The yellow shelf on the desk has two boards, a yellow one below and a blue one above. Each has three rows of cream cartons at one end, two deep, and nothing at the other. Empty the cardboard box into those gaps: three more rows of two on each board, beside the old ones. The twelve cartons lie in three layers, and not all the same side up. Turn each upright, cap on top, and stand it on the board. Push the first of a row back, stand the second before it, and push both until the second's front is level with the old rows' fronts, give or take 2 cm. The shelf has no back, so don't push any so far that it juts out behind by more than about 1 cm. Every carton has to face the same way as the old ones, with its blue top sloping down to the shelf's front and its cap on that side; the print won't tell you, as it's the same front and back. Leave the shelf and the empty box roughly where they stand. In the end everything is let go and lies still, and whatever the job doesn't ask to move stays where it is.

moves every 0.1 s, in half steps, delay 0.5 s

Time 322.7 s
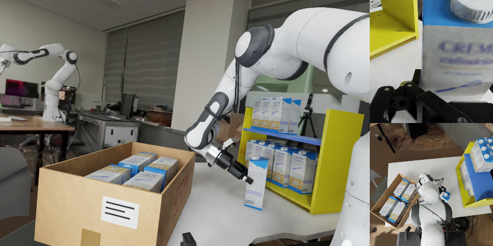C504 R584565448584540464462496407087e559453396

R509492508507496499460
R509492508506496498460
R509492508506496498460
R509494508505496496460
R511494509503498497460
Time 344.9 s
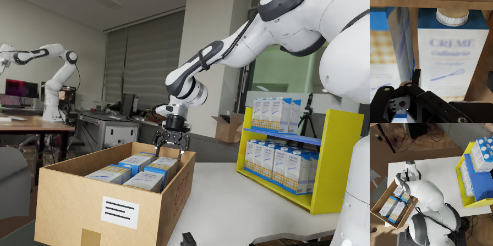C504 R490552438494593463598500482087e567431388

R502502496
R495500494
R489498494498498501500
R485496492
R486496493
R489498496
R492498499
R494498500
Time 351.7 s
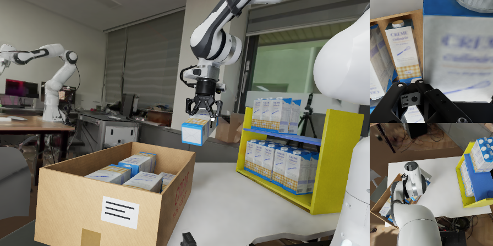C504 R520516437501600496591498459068e573398346

R607484532544520478490
R601484531543520479490
R598488531543520479490
R594490532541518477490
R591490532541516477490
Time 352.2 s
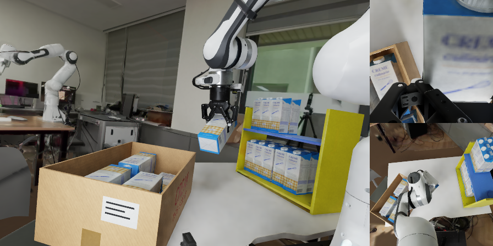C504 R538519439513598513585496447068e572396337

R587496533540516479490
R583502534538516480490
R578508535537516481490
R575514535533514480490
R577516534531516478490
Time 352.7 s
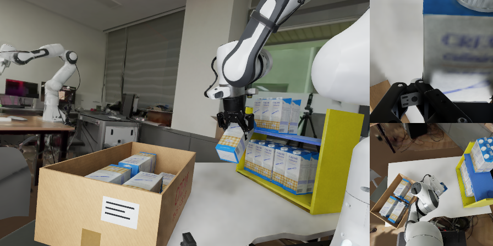C504 R557523442530592527576494436068e573396336

R577516537530516477490
R550502539525510483490
R551502543525510483490
R559504547526510481490
R573510548527512476490e517526559
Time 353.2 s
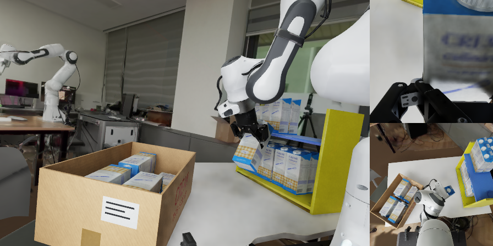C504 R575529444547580538567495426068e577397342

R555506542522508483490e509522547
R552510542523508480490
R554510544523508478490
R565512544525510473490
R551508541521508479490
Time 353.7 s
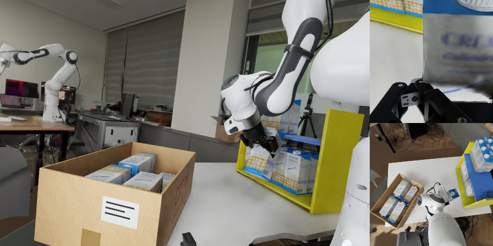C504 R589536445560569540559495419067e583400353

R554514541521508479490
R559516541522508476490
R565516542523508472490
R554510538522506476490
R546508537519506479490
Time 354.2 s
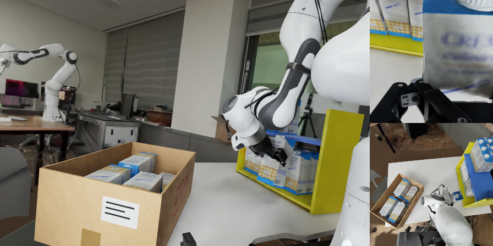C504 R602543447572557539550495414067e587407365

R537502537517504480490
R533494538516502481490
R527490535514500483490
R523486533514498485490
R519482528514498485490
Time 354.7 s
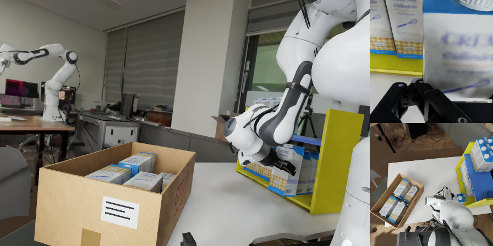C504 R614551449582545535542495409067e591416377

R516478528512498487490e481510511
R515476527512498487490
R512476526512496487490
R512476524512496487490
R508474522511496488490
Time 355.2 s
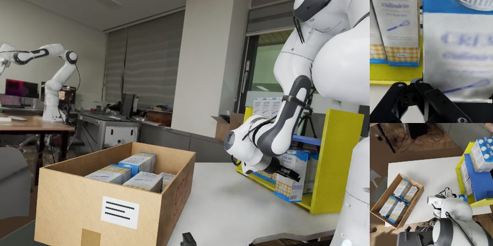C504 R621556451587538532537496407067e592424384

R506470522509494489490
R501468523509494492490
R501464523509494492490
R500464521509494492490
R500464521509494492490
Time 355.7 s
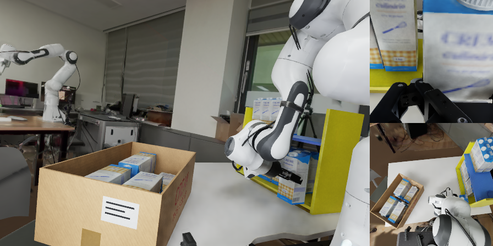C504 R624558452589534531534496406067e591427386

R499468517508494493490
R499474511506496495490
R500480503
R502486499
R502492496
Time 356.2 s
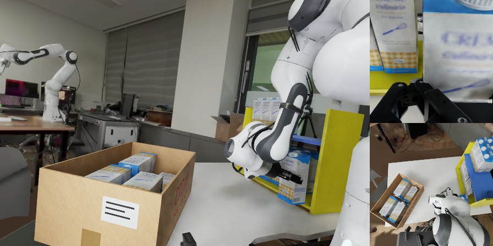C504 R624558453589532532534497406067e591428387

R502496493
R502500493
R499502493
R499502496
hold
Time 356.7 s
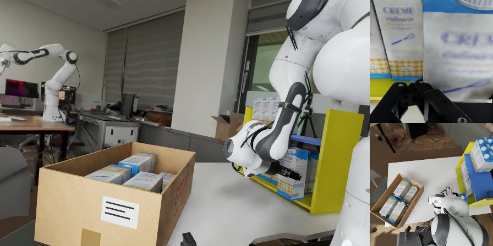C504 R624555455590528534536499407067e590428387

hold
hold
hold
R516504510
R534508518500500503490
